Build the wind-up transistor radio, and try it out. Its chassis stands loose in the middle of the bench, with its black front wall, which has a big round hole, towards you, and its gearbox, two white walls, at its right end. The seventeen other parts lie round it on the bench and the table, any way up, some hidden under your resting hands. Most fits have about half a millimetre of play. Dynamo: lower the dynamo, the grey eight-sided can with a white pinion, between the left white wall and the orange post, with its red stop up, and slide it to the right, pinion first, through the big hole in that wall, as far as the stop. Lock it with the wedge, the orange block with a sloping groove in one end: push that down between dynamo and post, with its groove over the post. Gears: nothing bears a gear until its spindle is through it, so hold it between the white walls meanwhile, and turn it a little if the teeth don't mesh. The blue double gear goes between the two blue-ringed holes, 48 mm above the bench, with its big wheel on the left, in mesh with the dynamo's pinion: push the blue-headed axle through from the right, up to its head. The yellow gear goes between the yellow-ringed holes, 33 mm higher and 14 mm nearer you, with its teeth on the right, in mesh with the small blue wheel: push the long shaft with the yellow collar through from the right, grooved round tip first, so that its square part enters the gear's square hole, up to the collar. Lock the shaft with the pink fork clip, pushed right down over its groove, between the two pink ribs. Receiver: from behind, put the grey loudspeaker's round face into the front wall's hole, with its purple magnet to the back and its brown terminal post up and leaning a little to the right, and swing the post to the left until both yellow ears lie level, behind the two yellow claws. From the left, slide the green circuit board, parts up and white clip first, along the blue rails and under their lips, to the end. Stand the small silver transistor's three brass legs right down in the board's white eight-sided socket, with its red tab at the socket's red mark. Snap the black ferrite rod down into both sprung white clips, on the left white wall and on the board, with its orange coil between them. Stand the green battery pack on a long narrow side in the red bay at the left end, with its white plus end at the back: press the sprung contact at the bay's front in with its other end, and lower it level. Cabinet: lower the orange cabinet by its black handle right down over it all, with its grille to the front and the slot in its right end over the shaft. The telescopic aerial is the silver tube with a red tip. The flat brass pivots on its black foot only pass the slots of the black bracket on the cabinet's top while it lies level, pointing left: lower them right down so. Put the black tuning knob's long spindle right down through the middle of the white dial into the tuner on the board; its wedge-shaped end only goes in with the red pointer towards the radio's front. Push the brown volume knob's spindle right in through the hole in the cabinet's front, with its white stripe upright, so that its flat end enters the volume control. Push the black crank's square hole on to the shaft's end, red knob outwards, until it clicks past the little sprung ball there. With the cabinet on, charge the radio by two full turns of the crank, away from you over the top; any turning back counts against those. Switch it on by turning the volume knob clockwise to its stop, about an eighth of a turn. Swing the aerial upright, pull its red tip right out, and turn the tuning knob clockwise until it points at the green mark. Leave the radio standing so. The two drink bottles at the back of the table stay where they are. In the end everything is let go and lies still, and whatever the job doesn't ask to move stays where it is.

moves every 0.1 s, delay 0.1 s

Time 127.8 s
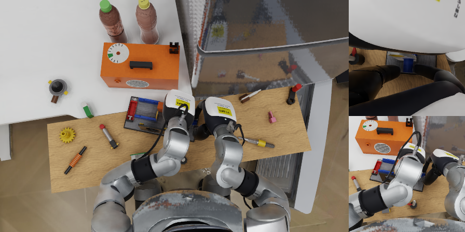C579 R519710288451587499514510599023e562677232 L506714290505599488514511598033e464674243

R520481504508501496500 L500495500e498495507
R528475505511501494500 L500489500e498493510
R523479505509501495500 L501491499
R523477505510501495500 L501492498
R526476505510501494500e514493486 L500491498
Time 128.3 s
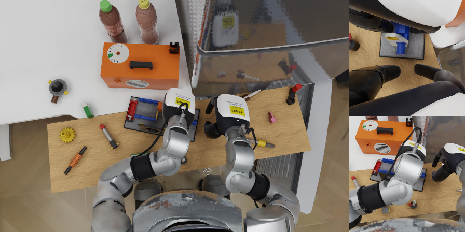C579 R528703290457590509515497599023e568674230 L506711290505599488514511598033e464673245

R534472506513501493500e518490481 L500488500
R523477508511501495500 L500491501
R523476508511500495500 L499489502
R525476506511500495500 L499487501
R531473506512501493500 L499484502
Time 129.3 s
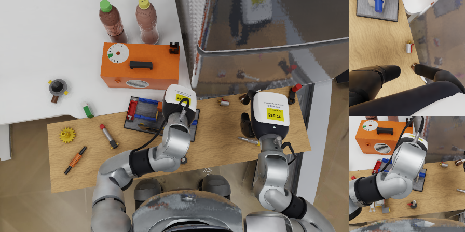C579 R555687293476590536515466593023e580662213 L506702289505599488514511598033e464670249

R529460510517499492500 L498493502e499494506
R529461509516499493500 L498493502e500499501
R531461509517499492500 L498493501
R523471508512500494500e496497486 L499495501
R525473507511500494500e495499489 L488491508502497501500e512514483
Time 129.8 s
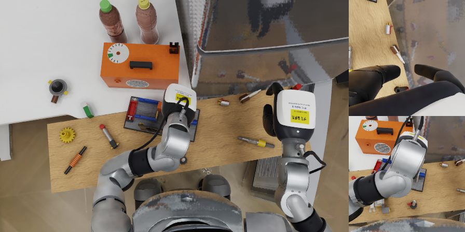C579 R567675296485583553509448585023e580658202 L506700289506599487515512598033e466671247

R529473506512501493500 L480489510503495502500
R536471505513501491500 L474486512504494502500
R526477504510501495500 L481489510504496502500
R526477504510501495500 L477494509504495502505
R530475504511502495500 L470498510504494503505
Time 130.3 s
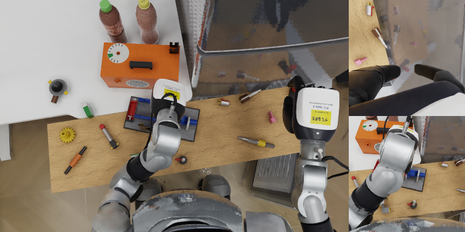C579 R576666299492576565503435576023e579657198 L498696293505600492506508600033e468676241

R537472504512502493500 L464498511505493503505
R529477503510502495500 L475498508504495502500
R527480502510502495500 L476501506504496503506
R528481503511502495500 L472503506504496505506
R534480503512502494500 L463504508505495506505
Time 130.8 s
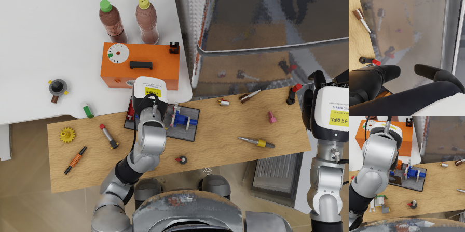C579 R587659301498566575499425566023e579656198 L483697296499600499496501600036e461676238

R527483502509502495500 L475502506504496504500
R517487500505501497500 L475502504503497505506
R508489500503501499500 L471503503503497506506e481496492
R506489500503501500500 L461504504504496509505
R506490500503501500500 L474503503503498505500
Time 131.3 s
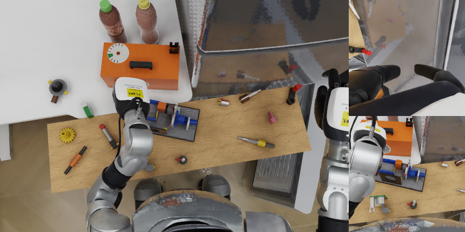C579 R593658302501562579496422562023e580656199 L467698298487599505489494599038e454675234

R506490499503501500500 L476504501502500506505
R505492499 L469504500502499508505
R502495500 L461505499503499511500
R501498500 L474503500502500507500
L473502499502501508500e480489490
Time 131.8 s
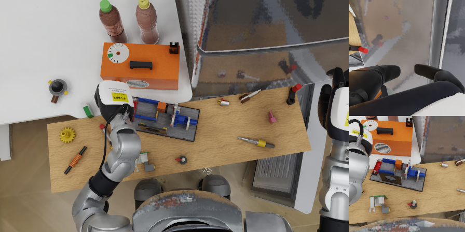C579 R594655302502560580496420560023e580655199 L454700297474596508489489599039e446673227

L468503497501502510500e477486487
L460506493500502512500
L475505495500502507500
L472502495500502508500
L466502494500503510500
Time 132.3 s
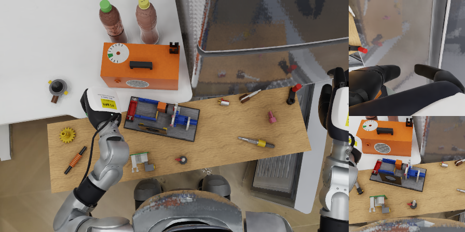C579 R594655302502560580496420560023e580655199 L442702295461592510495487599039e438668220

L457503491499504513500
L471501495500503508500
L470502494499504508500
L465504491498506509500e484474486
L458504487497506511500e483470484
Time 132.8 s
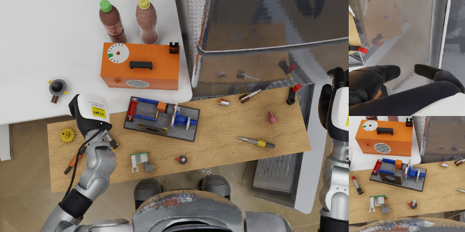C579 R594655302502560580496420560023e580655199 L428704290448585512507491599039e433661213

L460506487497506510500
L462509486497507509500
L464507489497506509500
L468506492498504507500
L473507493498503505500
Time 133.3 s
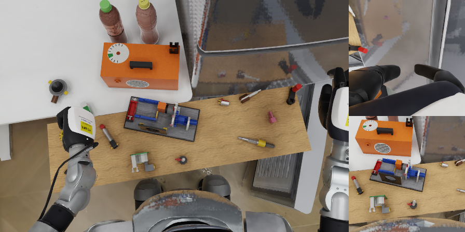C579 R594655302502560580496420560023e580655199 L417709283440579514521498598039e429651207

L475509492498502505500
L480505494498500504500
L485507496499498503500
L489509497
L489510497
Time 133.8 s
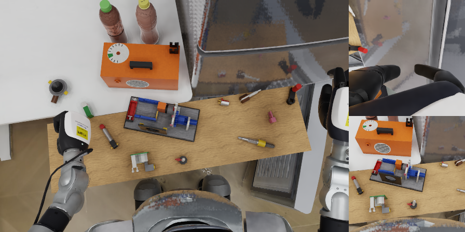C579 R594655302502560580496420560023e580655199 L413713281438577515524500597039e429651206

L489506498
L490505498
L490506498
L490507497
L490507497
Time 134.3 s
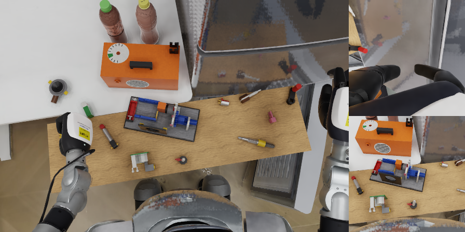C579 R594655302502560580496420560023e580655199 L413717281438577515524501597039e430654206

L490504498
L490501498
L489499498
L490498498
L489498498
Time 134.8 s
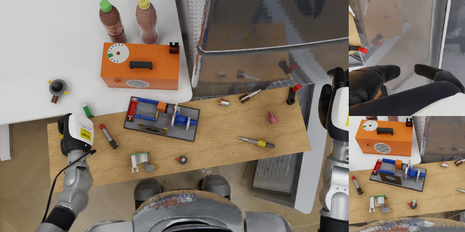C579 R594655302502560580496420560023e580655199 L413718281438577515525501597039e430655206

L490498498
L491498498
L493499499
L495499499
L497500499
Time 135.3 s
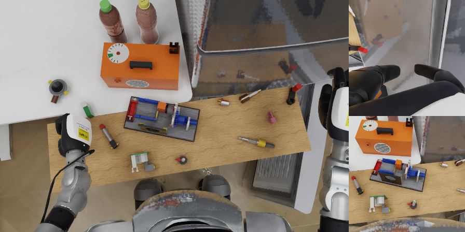C579 R594655302502560580496420560023e580655199 L411718281436576514523502597039e430655206

hold
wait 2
L501503500
L501506500
L501508499
L502509499
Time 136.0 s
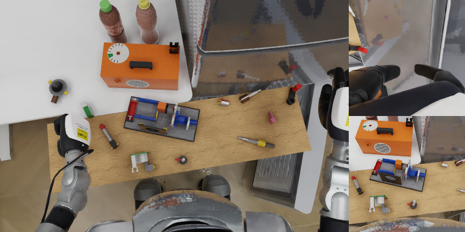C579 R594655302502560580496420560024e580655199 L410719280437576513521501598039e431656206

L503506500
L503503501
L503501502
L503500502
L503500502
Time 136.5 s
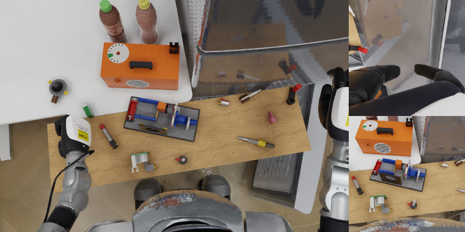C579 R594655302502560580496420560024e580655199 L410721280437576513521501598039e431657206

L502500501
hold
L501500500500501500460
L501500500500501500460
L500500500500500500485
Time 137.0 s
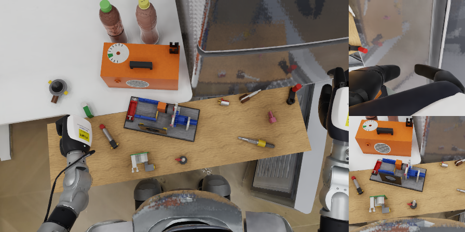C579 R594655302502560580496420560024e580655199 L411721281437576514523501597021e431657206

L500501499500500500485
L499501499500500500485
hold
hold
hold
hold
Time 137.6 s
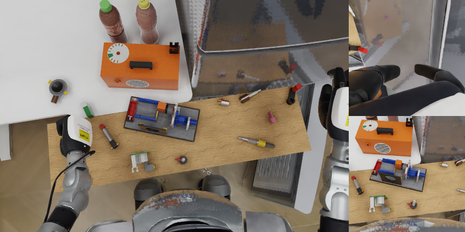C579 R594655302502560580496420560024e580655199 L411721281437576514523501597021e431657206

L500497500
L500494500
L500492500
L501490502
L501484502
L501478502
L506465502500500497490
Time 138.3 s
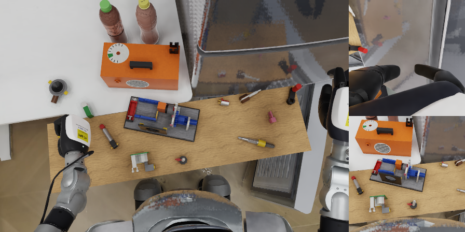C579 R594655302502560580496420560024e580655199 L410716280436575514523502597021e429651206

L511454503500500495490
L528454505499501487490
L543461508499501480490
L549472509499500477490
L548479509499500477490e499478509
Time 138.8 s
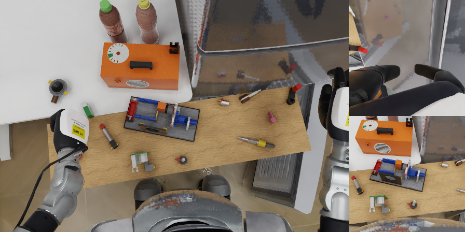C579 R594655302502560580496420560024e580655199 L421701280450586511524502597021e426636207

L535487506499500483490e500487505
L534489504498501484490
L537489505498501482490
L533491504498502485490
L534492503498501484490
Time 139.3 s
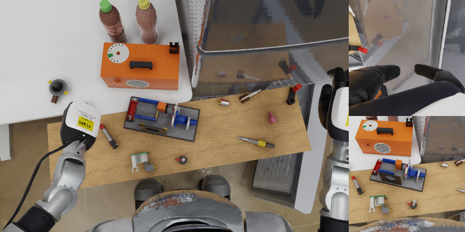C579 R594655302502560580496420560024e580655199 L436696282473596508525499597021e425632209

L537491502497501483490
L532493502497501485490
L533493500497502484490
L536493500497501483490
L532493501497501485490
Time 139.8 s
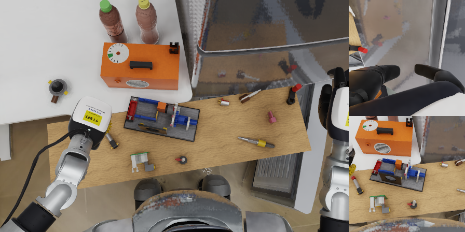C579 R594655302502560580496420560024e580655199 L450693283496600506525495597021e425633210

L533494500496501485490e499511506
L535496498495501483490e500514506
L531497498496501485490
L533498496495502485490
L537495497495502483490
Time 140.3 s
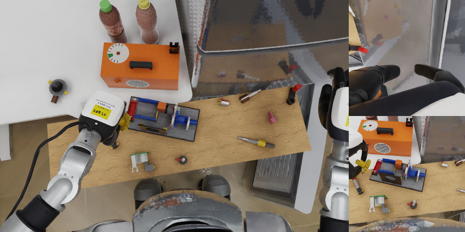C579 R594655302502560580496420560024e580655199 L464690285518598503525493597021e425638214

L532495498496502485490
L533496497495501484490
L536495498495501483490
L531494499496501485490
L532496497495502485490
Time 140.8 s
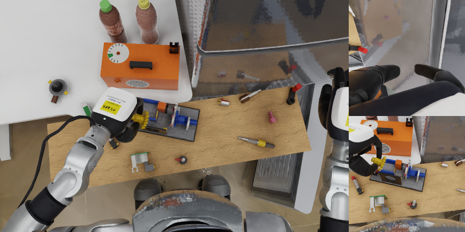C579 R594655302502560580496420560024e580655199 L478687286541591499523490597021e426645218

L536494498496502483490
L532494500497502485490
L532497499496502485490
L536496501497502483490
L532496500497502485490
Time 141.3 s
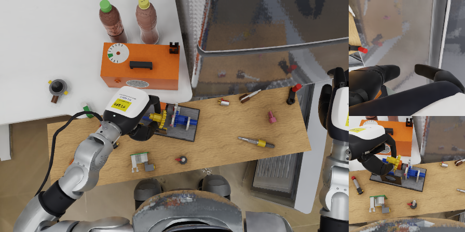C579 R594655302502560580496420560024e580655199 L492685287561579495522489597021e428653221

L530501500498502487490
L529504500498502487490
L530504500499502487490
L523502500500502491490
L515504499501503495490
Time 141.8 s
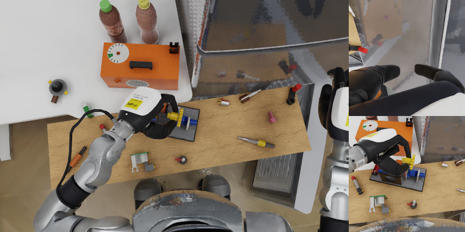C579 R594655302502560580496420560024e580655199 L503688287574566492519490598021e433661224

L510506499502503497490
L507506499502503498490
L507504498502503498490
L507503497502502498490
L507503497502502498490
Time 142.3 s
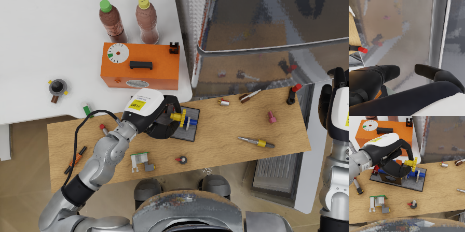C579 R594655302502560580496420560024e580655199 L504692288575565492520490597021e434663223

L507503498502503498490
L507502498502503498490
L507498498502503498490
L507495498502502498490
L507494498502502498490
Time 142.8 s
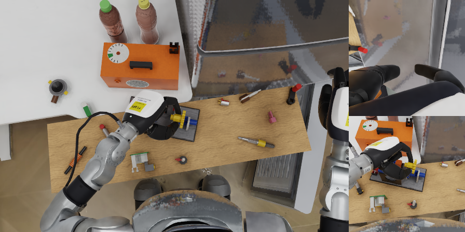C579 R594655302502560580496420560024e580655199 L504695288575565492520489597021e435664223

L507494498502502498490
L508493497502503498490
L508493497502503498490
L506494498
L505495498
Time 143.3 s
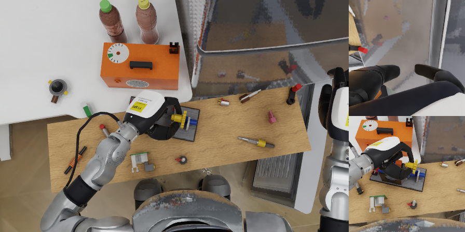C579 R594655302502560580496420560024e580655199 L504694287576565492521488597021e435664223

L503496499
L502498500
hold
hold
hold
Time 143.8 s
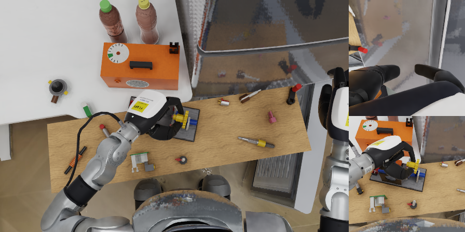C579 R594655302502560580496420560024e580655199 L505693287576564492522487597021e435664223

hold
L500505499499498500490
L500509498
L499511499499497501490
L499509500
L498509500
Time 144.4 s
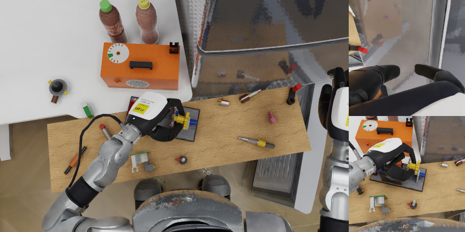C579 R594655302502560580496420560024e580655199 L506695287577564492520487597021e435665222

L498511499
L498512499499497501490
L499512498
L498509499
L498506500
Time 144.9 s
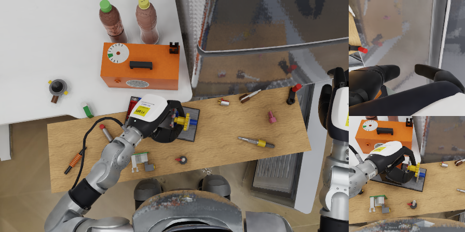C579 R594655302502560580496420560024e580655199 L506698286577564494518488598021e436666221

L499503499
L499503499
L499503499
L499503499
L499502500
hold
L499504500
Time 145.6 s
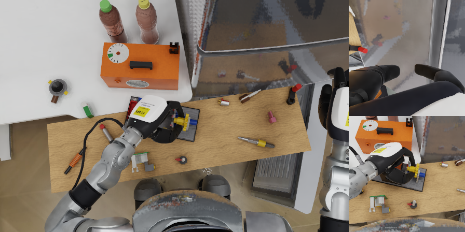C579 R594655302502560580496420560024e580655199 L506699286576564494518488598021e436666221

L499507500
L500509500
L501506500
L501503499
hold
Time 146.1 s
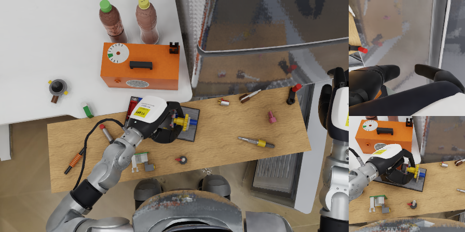C579 R594655302502560580496420560024e580655199 L506701286576564494518488598021e437667221

hold
hold
L499504500
L499506500
L499509500
L499508500
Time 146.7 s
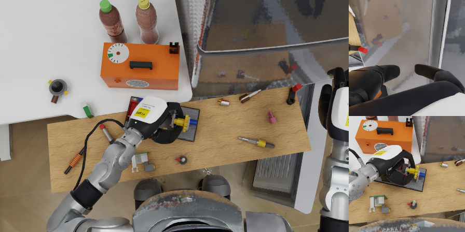C579 R594655302502560580496420560024e580655199 L506703286576564494518488598021e437667220

L499506501
L499503500
hold
hold
hold
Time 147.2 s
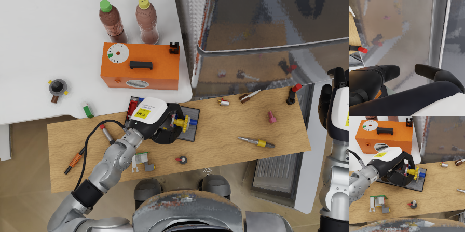C579 R594655302502560580496420560024e580655199 L506704286576564494518488598021e437667220

L500502501
L500503502
L500505502
L500504502
L500502502
L500501502
hold
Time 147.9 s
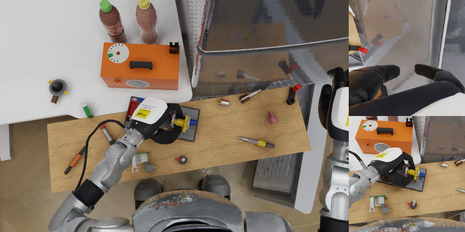C579 R594655302502560580496420560024e580655199 L506706286576564494518488598021e438668221

hold
hold
hold
R499507499496499505500
R498514498492498509500
R497526497489497513507
